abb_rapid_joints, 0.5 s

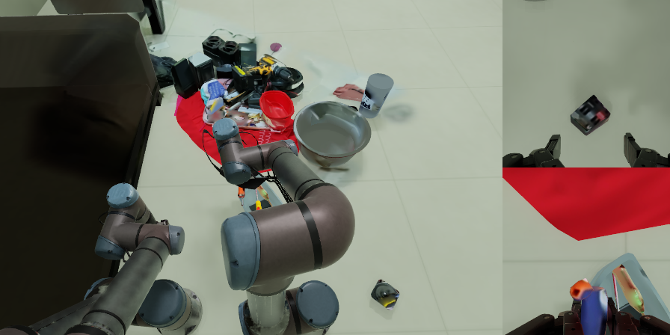R joints 107 -81 115 -124 -97 194, 447 10 111, 2 -12 -99, 2 -99 12, 30. L joints 88 -115 152 -126 -90 -12, 244 325 59, 0 0 -100, -15 99 0, 71. Camera -135 -47 1066, 56 2 -83, 1 -100 -2
T_ROB_R: MoveAbsJ [106.7,-81.2,115.2,-123.7,-97.1,194.0], vmax, fine, tool0;
T_ROB_R: g_MoveTo 29.8;
T_ROB_L: MoveAbsJ [88.4,-114.8,151.6,-126.4,-89.8,-11.8], vmax, fine, tool0;
T_ROB_L: g_MoveTo 71.2;

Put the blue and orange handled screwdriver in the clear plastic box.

T_ROB_R: MoveAbsJ [104.0,-86.8,120.2,-122.3,-99.2,189.2], vmax, fine, tool0;
T_ROB_R: g_MoveTo 0.3;
T_ROB_L: g_MoveTo 71.8;
